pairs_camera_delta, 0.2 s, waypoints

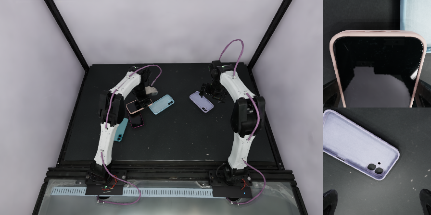R 274 -50 993, 0 43 90, 93 34 -16, 93. L -118 -32 1074, 0 57 82, 51 71 -49, 75. Camera 940, -3 -52 -86

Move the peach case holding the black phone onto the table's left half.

R: position x=-10 y=+0 z=+4 rotation rx=-1.2 ry=-4.8 rz=-8.0 grip=-1 | L: position x=-36 y=-27 z=-18 rotation rx=+3.6 ry=+4.5 rz=+4.5 grip=-41
